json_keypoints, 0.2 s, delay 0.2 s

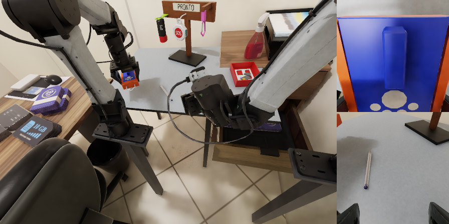R 162 87 80, 77 55 -33, 60 -80 5, 68. L 227 374 68, 1 0 -100, 49 -87 0, 70. Camera -241 4 438, 62 29 -73, 28 -95 -14
{"right": {"points": [70.6, 19.9, 119.6, 136.2, 121.4, 78.2, 188.8, 51.6, 82.7]}, "left": {"points": [226.2, 373.5, 187.6, 248.8, 334.2, 67.7, 204.9, 412.8, 67.5]}}

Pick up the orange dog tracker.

{"right": {"points": [73.0, 19.9, 121.7, 140.7, 120.8, 82.1, 192.1, 49.4, 86.0]}, "left": {"points": [222.7, 316.7, 190.1, 250.7, 284.7, 71.2, 207.4, 350.4, 69.3]}}
